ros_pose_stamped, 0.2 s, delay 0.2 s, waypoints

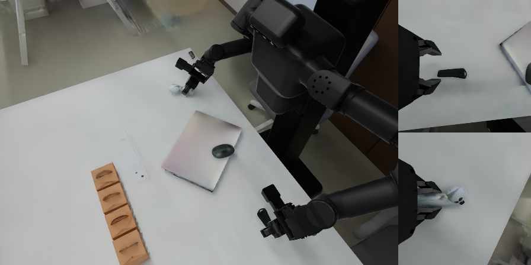R 210 -421 20, 35 -35 -87, -71 -70 0, 35. L 257 423 91, -1 -21 -98, -100 0 1, 65. Camera 634 575 1100, -27 -53 -81, -89 45 0
right_pose: {position: {x: 0.2104, y: -0.4214, z: 0.0197}, orientation: {x: 0.892, y: -0.372, z: 0.238, w: 0.098}}
right_gripper: {position: 0.0348}
left_pose: {position: {x: 0.2574, y: 0.4234, z: 0.0910}, orientation: {x: 0.702, y: -0.705, z: 0.071, w: 0.076}}
left_gripper: {position: 0.0646}

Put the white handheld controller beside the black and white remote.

right_pose: {position: {x: 0.2108, y: -0.4212, z: 0.0255}, orientation: {x: 0.892, y: -0.373, z: 0.238, w: 0.097}}
right_gripper: {position: 0.0000}
left_pose: {position: {x: 0.2591, y: 0.4235, z: 0.0922}, orientation: {x: 0.701, y: -0.705, z: 0.075, w: 0.073}}
left_gripper: {position: 0.0664}
